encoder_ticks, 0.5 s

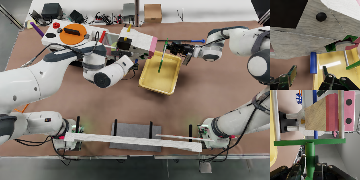R joints 10 15 -1 -134 111 102 119, 535 -201 258, 25 97 -1, 1 1 100, 20. L joints 4 -13 -57 -138 60 167 -102, 367 38 294, 62 -35 -71, -24 -94 25, 53. Camera -85 10 1040, 35 2 -94, 0 -100 -2
2161,2220,2040,526,3309,3205,3403,20,2096,1903,1403,474,2732,3950,892,53

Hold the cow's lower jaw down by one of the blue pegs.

2161,2216,2039,523,3309,3206,3402,0,2158,2008,1341,527,2872,3907,798,53
